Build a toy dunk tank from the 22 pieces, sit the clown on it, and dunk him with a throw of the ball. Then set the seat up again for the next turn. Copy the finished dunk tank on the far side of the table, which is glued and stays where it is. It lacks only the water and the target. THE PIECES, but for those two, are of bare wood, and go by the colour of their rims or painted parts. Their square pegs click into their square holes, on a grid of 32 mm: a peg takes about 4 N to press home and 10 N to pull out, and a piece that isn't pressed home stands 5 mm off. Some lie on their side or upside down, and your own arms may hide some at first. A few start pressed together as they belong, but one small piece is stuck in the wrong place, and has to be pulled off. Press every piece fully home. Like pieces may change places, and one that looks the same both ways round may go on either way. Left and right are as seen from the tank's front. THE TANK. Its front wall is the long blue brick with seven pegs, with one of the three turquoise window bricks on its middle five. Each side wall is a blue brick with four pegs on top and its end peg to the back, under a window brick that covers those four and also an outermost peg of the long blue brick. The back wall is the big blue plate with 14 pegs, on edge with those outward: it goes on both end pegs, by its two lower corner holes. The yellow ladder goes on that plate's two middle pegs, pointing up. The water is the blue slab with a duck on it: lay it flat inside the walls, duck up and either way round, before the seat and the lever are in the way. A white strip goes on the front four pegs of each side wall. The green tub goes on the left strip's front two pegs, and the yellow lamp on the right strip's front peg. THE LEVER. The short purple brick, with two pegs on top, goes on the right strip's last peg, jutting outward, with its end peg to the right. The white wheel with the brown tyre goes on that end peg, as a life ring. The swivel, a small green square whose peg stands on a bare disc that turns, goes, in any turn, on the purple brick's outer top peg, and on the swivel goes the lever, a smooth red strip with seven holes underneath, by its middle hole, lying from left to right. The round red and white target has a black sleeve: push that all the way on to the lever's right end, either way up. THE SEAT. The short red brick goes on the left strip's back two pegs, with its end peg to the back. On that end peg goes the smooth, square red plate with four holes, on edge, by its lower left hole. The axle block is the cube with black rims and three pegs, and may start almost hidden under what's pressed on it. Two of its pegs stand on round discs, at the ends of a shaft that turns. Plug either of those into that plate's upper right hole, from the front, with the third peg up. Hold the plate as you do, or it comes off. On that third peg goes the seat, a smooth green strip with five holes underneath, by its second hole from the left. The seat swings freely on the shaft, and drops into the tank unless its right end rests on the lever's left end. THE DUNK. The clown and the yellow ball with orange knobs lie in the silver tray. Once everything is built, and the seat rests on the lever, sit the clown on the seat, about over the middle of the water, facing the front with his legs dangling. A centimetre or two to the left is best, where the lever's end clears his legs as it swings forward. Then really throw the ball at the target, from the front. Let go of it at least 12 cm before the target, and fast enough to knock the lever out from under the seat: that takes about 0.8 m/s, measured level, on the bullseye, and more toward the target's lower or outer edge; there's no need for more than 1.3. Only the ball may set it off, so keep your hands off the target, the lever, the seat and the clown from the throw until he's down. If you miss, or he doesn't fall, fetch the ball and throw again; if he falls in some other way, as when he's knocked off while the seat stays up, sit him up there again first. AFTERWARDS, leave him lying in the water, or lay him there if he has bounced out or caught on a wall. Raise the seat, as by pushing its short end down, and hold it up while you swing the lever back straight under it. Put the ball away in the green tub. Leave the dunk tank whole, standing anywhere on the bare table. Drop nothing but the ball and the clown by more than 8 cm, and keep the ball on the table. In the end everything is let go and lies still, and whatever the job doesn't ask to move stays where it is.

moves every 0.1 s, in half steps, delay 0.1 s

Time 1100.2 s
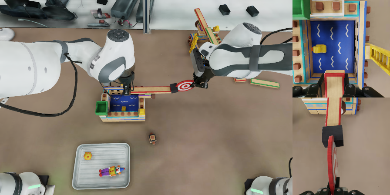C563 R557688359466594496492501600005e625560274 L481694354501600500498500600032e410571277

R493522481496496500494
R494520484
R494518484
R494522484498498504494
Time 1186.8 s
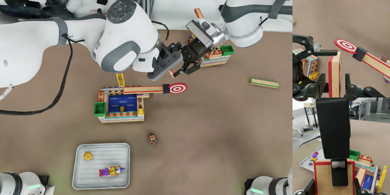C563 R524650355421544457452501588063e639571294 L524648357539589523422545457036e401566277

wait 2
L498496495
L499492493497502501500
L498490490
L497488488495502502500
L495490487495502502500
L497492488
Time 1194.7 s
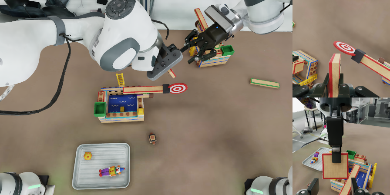C563 R539642365420542457453499588057e644572293 L524646356539590521422544456016e400565276

R504500491499498493500 L456516508494490504490
R504500491499498493500 L418530514487478505490
R504500491499498493500 L386538516481468507490
R504500491499498493500 L357544516475452510490
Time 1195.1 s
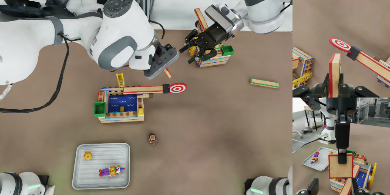C563 R539641365420542457453499588057e644572293 L520649357537591519422542453016e400565277

R503500493501498494500 L342544510470440512490
R503498495 L340540505469432514490
R500498496 L343540504471428515490
R500498496 L347540504472426517490
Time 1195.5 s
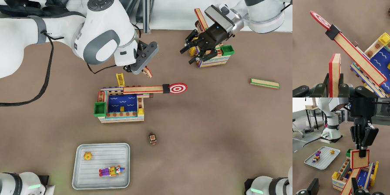C563 R540642364421543456452500588057e644572293 L496658363525596513438526426016e395563276

R500498496 L352542504473424518490
R500498496 L353546507477424520490
R500498496 L351548510481424522490
L350556512484430523490
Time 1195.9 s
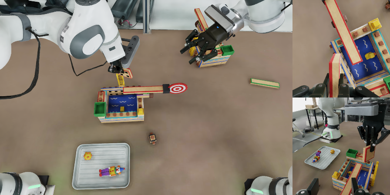C563 R540641364421543456452500587057e644571293 L474666365512599505468508406016e391562275

L351564515491434524490
R499504497 L380580509494448522490
R499504497 L412596502498460517490
R501506498 L452600493501476512490
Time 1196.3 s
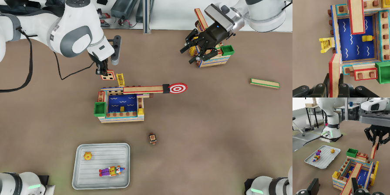C563 R540641364422544456451500587057e644571292 L456675367503600499495499400016e389562277

R501506498 L481598493505486509490
R501506498 L495574487505494507490
R501506498 L500550482506496505490
R500506500 L502526487507496503490
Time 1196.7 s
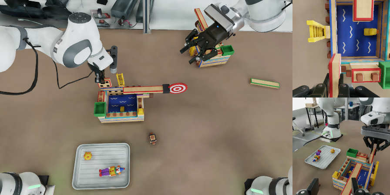C563 R540641364422544456451500587057e644571292 L450688365499600496504496400016e391563280

R502504501 L503510493509496504490
L501502498509498504490
L500500500507498503490
L500500500507498503490
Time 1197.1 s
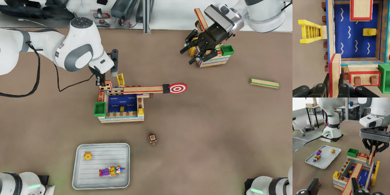C563 R540641363422544456451501587057e644571292 L450691363499600496505496400016e392564281

L500500500507498503490
L500500500507498503490
L500500500507498503490
L500500500507498503490
L500500500505498503490
R497502501e499500502
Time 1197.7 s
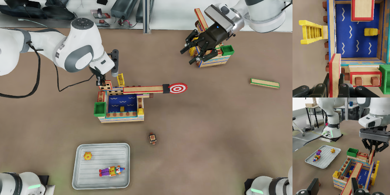C563 R540641364422544456451501587057e644571292 L450692364498600498505498400016e392564280

R497502501498502499500e499500502 L498498499
R496506500495502496500e497500501 L496496498
R492508498492504494500e495500502 L496496498
R490512497489506490500e492500503 L496496498
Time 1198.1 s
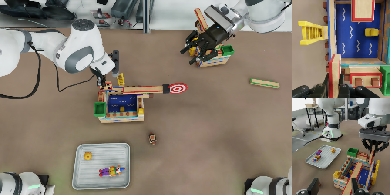C563 R540642363422544456452502588057e644571292 L450692364498600499505499400016e392564280

R487514496488506488500e490500502 L496496498
R485518495485508484500e486500502 L496496498
R483522494485510481500e484498501 L496496498
R483524494484512479500e482498500 L498496499
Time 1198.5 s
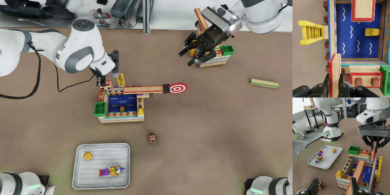C563 R539643362423545455455511589057e642571293 L450692364498600499505499400016e392564280

R482526491481512475500e480498499 L498496499
R482528491480514473500e476496499
R480530490479516470500e474496499
R480532490477518469500e472496498
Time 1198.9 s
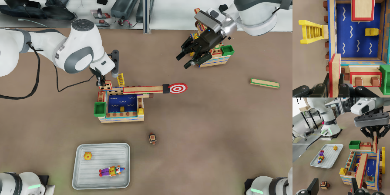C563 R537647361425548455461524589057e641571293 L450692364498600499505499400016e391564280

R479532488476518466500e470496497
R480534486474520465500e471494495
R478534485475522464500e469494494
R478534485474524461500e469494494
